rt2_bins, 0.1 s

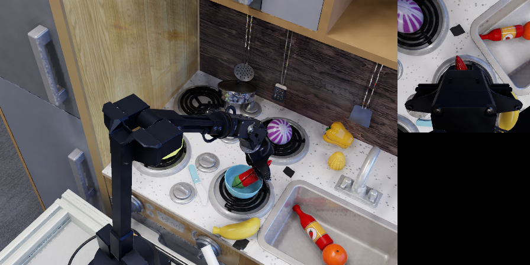R 323 -72 71, 28 -18 -95, -55 -84 0, 22. Camera -228 -323 874, 52 38 -76, 59 -81 0

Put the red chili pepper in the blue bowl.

0 129 129 129 128 128 128 85
